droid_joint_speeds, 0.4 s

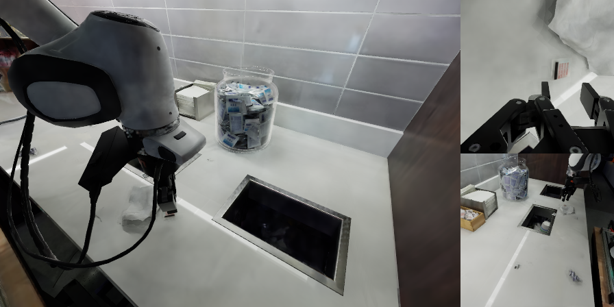R joints -30 7 -10 -137 4 145 -3, 388 -313 46, 1 2 -100, 65 76 2, 39. Camera 231 -575 399, 67 44 -60, 57 -82 3

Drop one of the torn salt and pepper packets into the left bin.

[0.00, 0.03, 0.00, -0.05, 0.02, 0.08, 0.03, 0.55]
